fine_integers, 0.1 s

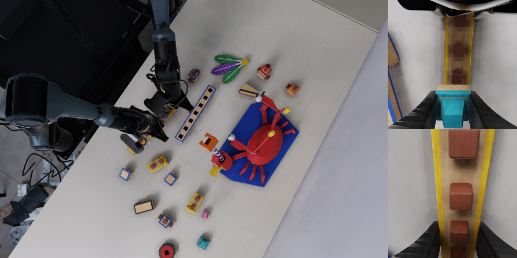R 221 -85 17, 5 25 -97, -99 16 -1, 31. L 237 5 67, 3 -7 -100, -99 14 -3, 30. Camera 453 -195 964, -12 18 -98, 84 55 0
22064,-8529,1696,-19030,22217,2356,3122,23732,471,6659,20446,-23466,1085,3041

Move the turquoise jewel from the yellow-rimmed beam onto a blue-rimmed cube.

21982,-8912,1000,-18904,22546,2380,0,23667,2039,6476,20615,-23668,263,0
